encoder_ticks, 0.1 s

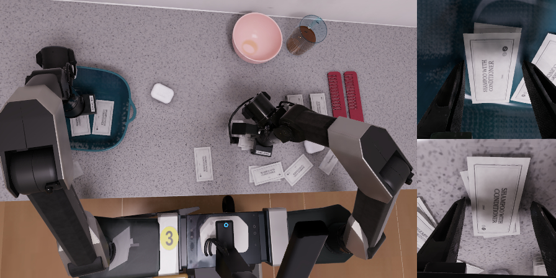R joints 42 123 -75 34 -4 -38, 267 -96 19, 0 0 -100, 99 -17 0, 63. L joints 9 118 -70 33 -1 1, 339 382 22, 2 0 -100, 14 -99 0, 58. Camera 152 197 857, 14 -18 -97, -2 -98 18
2525,3448,1194,2438,2002,1615,63,2147,3395,1251,2420,2039,2059,58

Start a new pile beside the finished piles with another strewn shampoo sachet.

2526,3451,1196,2437,2001,1614,64,2150,3402,1252,2422,2038,2061,59
